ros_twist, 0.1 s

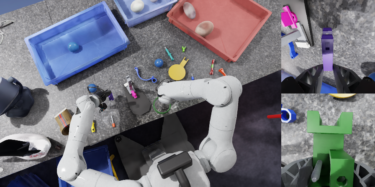R 379 -189 85, 14 -17 -98, -69 -72 3, 44. L 557 144 94, 36 -49 -80, 13 87 -47, 14. Camera 191 77 1257, 22 -10 -97, -41 -91 0

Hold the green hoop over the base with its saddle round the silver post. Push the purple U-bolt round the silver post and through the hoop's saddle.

right_twist: {linear: {x: 0.010, y: 0.053, z: 0.014}, angular: {x: -0.03, y: 0.04, z: 0.31}}
right_gripper: {position: 0.000}
left_twist: {linear: {x: 0.016, y: -0.031, z: 0.016}, angular: {x: -0.28, y: 0.01, z: 0.03}}
left_gripper: {position: 0.000}
